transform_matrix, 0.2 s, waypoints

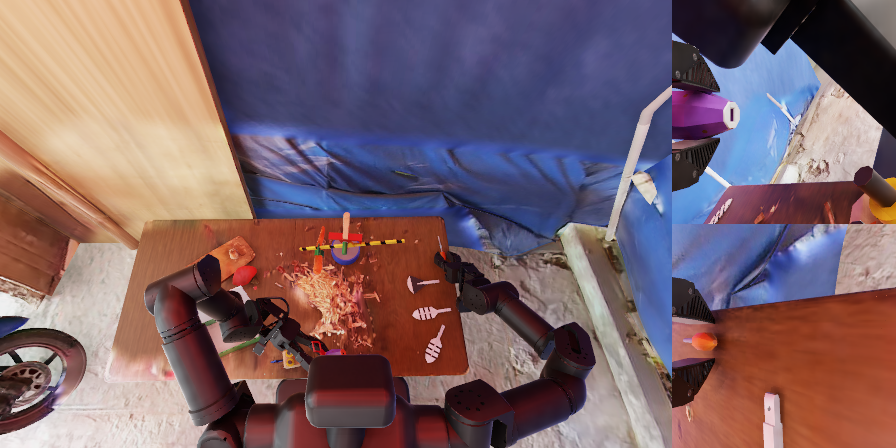R 543 -394 18, 70 4 -71, -5 100 0, 34. L 153 54 162, -55 -79 -26, 72 -30 -63, 44. Camera 64 8 1268, 45 1 -90, -1 -100 -1
right matrix: -0.710 -0.053 0.702 0.543 -0.037 0.999 0.038 -0.394 -0.703 0.001 -0.711 0.018; gripper: 0.034
left matrix: -0.419 0.719 -0.555 0.153 0.538 -0.295 -0.789 0.054 -0.731 -0.629 -0.263 0.162; gripper: 0.044

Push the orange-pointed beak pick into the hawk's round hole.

right matrix: -0.704 -0.066 0.708 0.543 -0.049 0.998 0.045 -0.394 -0.709 -0.003 -0.705 0.015; gripper: 0.033
left matrix: -0.423 0.724 -0.545 0.152 0.536 -0.285 -0.795 0.055 -0.731 -0.628 -0.267 0.163; gripper: 0.000
